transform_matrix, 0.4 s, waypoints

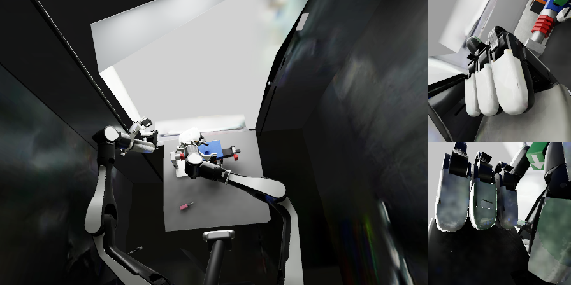R 524 104 165, -4 44 -90, -99 -11 -1, 17, tips 47 90 68, 52 50 74, 23 78 2, 36 76 -13, 48 75 -28. L 607 283 248, 84 8 -54, -41 -57 -71, 52, tips 29 -115 67, 35 -41 73, 9 -85 -1, 27 -83 -16, 40 -82 -29. Camera 74 8 1189, 43 0 -90, -4 -100 -2
right matrix: 0.104 -0.994 -0.038 0.524 -0.891 -0.110 0.439 0.104 -0.441 -0.012 -0.897 0.165; gripper: 0.017; thumb: 0.047 0.090 0.068; index: 0.052 0.050 0.074; middle: 0.023 0.078 0.002; ring: 0.036 0.076 -0.013; little: 0.048 0.075 -0.028
left matrix: 0.362 -0.408 0.838 0.607 -0.819 -0.568 0.077 0.283 0.445 -0.715 -0.540 0.248; gripper: 0.052; thumb: 0.029 -0.115 0.067; index: 0.035 -0.041 0.073; middle: 0.009 -0.085 -0.001; ring: 0.027 -0.083 -0.016; little: 0.040 -0.082 -0.029

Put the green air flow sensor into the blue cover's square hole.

right matrix: 0.105 -0.994 -0.038 0.524 -0.891 -0.111 0.440 0.104 -0.441 -0.012 -0.897 0.155; gripper: 0.009
left matrix: 0.360 -0.412 0.837 0.606 -0.821 -0.566 0.074 0.283 0.443 -0.714 -0.542 0.247; gripper: 0.058; thumb: 0.029 -0.114 0.067; index: 0.035 -0.042 0.073
